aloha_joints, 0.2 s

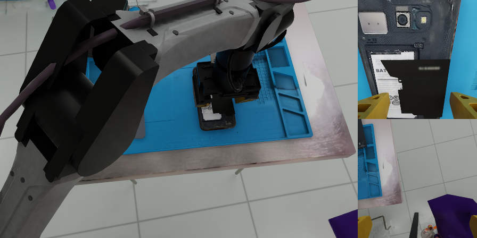R joints -13 77 98 -84 -6 -11, 277 -354 320, 47 1 -88, 1 -100 -1, 94. L joints -45 139 115 -68 1 -54, 326 -17 24, -2 1 -100, 16 -99 -2, 57. Camera 42 61 570, 40 1 -92, 3 -100 1
[-0.781, 2.420, 2.012, -1.188, 0.011, -0.938, 0.61, -0.227, 1.343, 1.708, -1.459, -0.109, -0.198, 1.00]

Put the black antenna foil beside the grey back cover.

[-0.782, 2.429, 2.014, -1.183, 0.006, -0.939, 0.60, -0.227, 1.343, 1.708, -1.459, -0.109, -0.198, 1.00]
